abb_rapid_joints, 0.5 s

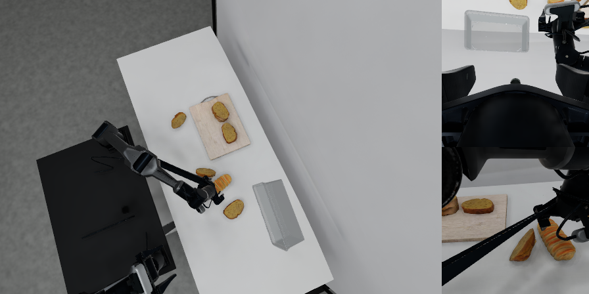R joints 0 2 -30 2 63 -1, 106 -289 344, 85 9 -51, -11 99 1, 100. L joints -57 153 -130 25 67 98, 363 -106 88, 37 9 -92, 28 -96 2, 90. Camera 374 -150 1183, 8 20 -98, 92 -38 0
T_ROB_R: MoveAbsJ [-0.2,2.3,-29.8,2.2,63.4,-1.0], vmax, fine, tool0;
T_ROB_R: g_MoveTo 99.8;
T_ROB_L: MoveAbsJ [-56.9,153.1,-129.9,24.6,66.9,98.1], vmax, fine, tool0;
T_ROB_L: g_MoveTo 90.1;

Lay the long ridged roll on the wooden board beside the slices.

T_ROB_L: MoveAbsJ [-57.0,154.3,-131.3,26.4,67.2,98.1], vmax, fine, tool0;
T_ROB_L: g_MoveTo 90.3;
